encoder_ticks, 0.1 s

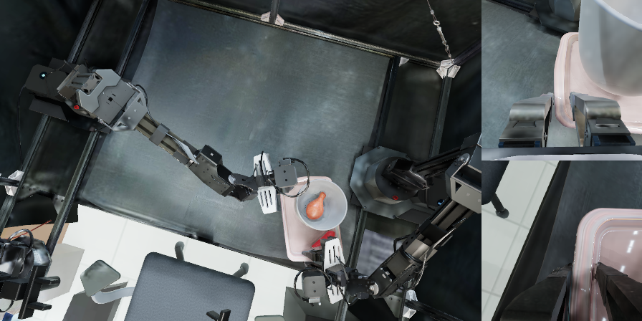R joints 77 -2 38 -42 52 77, -277 -277 88, -1 54 -84, 90 38 24, 14. L joints -17 41 -23 49 42 -74, -95 -183 93, 30 -70 -65, -91 -42 4, 18. Camera -234 -83 960, 18 5 -98, 28 -96 0
2920,2028,2482,1568,2644,2919,14,1851,2516,1782,2603,2528,1211,18

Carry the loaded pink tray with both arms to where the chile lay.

2978,2078,2490,1545,2633,3007,0,1853,2583,1676,2592,2539,1241,0
